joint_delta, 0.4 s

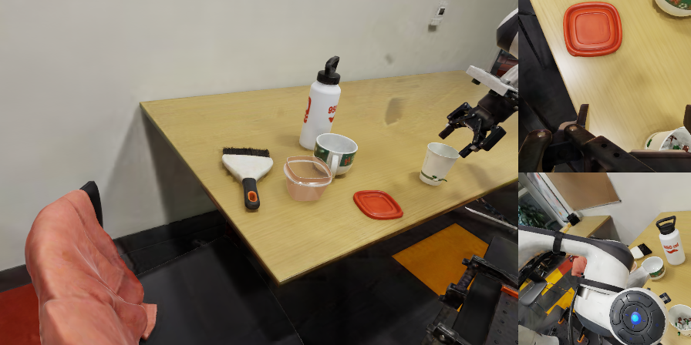R joints -64 26 5 -118 36 131 43, 364 -417 161, 36 36 -86, 74 -67 3, 87. Camera 261 540 534, 49 -68 -54, -75 -64 12

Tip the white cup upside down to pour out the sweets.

R317637494622672314395499
